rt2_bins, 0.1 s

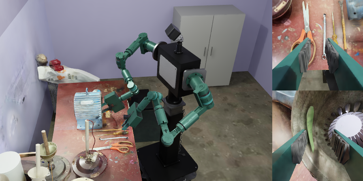R 580 -52 92, 85 -24 -47, 45 -14 88, 41. L 508 238 133, 55 -18 -82, -31 -95 -1, 24. Base. Head -19 52. Camera 961 1447 1306, -34 -75 -56, -91 41 0

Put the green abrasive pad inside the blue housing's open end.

0 128 128 128 128 128 128 124 128 128 128 128 128 128 179 128 128 128 128 128
